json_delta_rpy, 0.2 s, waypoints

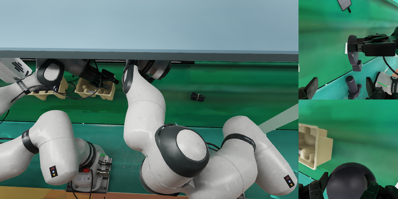R 388 120 150, -5 48 -88, 7 -87 -48, 69. L 339 221 209, -6 -71 -70, -7 -70 71, 89. Camera -106 -1 931, 46 4 -89, 4 -100 -3

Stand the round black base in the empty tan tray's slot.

{"right": {"position": {"x": -8.1, "y": 12.7, "z": 0.9}, "rotation": {"roll": 5.1, "pitch": 0.0, "yaw": -4.0}, "grip": 0.32}, "left": {"position": {"x": -0.1, "y": 0.1, "z": 0.1}}}
